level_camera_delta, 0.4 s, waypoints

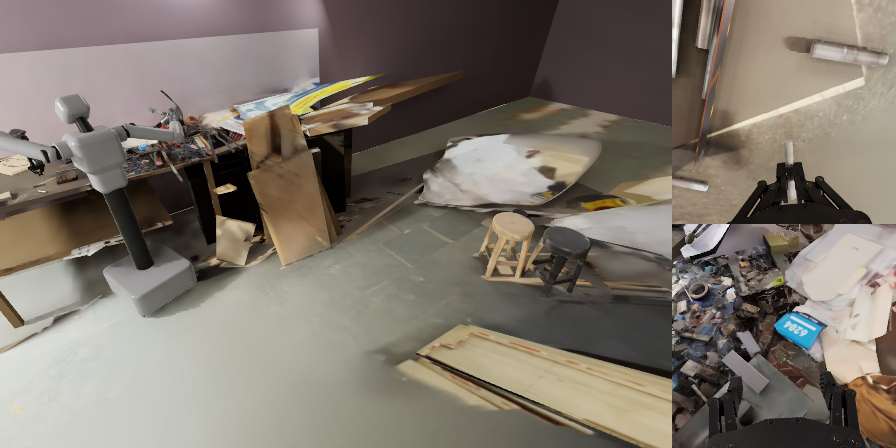R -1462 953 2660, -82 57 10, 14 1 99, 72. L -2018 1061 2107, 0 100 -1, -56 -1 -83, 7. Camera 1097, 0 57 82, 100 0 0

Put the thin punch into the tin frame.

R500500500500500500501 L560490500500516501493
